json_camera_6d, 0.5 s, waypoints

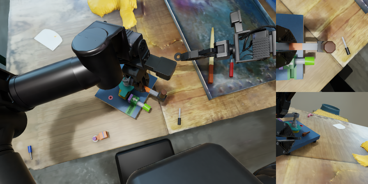R 187 -142 615, -87 6 49, 49 -4 87, 6. L 22 -20 598, 21 43 88, -49 82 -28, 16. Camera 709, 0 -32 -95
{"right": {"position": [0.187, -0.142, 0.615], "rotation": [-0.070, -0.998, -0.004, 0.492, -0.038, 0.870], "gripper": 0.006}, "left": {"position": [0.022, -0.020, 0.598], "rotation": [0.847, 0.372, -0.380, -0.490, 0.824, -0.285], "gripper": 0.016}}

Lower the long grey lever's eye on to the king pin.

{"right": {"position": [0.187, -0.142, 0.615], "rotation": [-0.069, -0.998, -0.005, 0.493, -0.038, 0.869], "gripper": 0.000}, "left": {"position": [0.022, -0.017, 0.608], "rotation": [0.847, 0.372, -0.379, -0.490, 0.824, -0.285], "gripper": 0.000}}
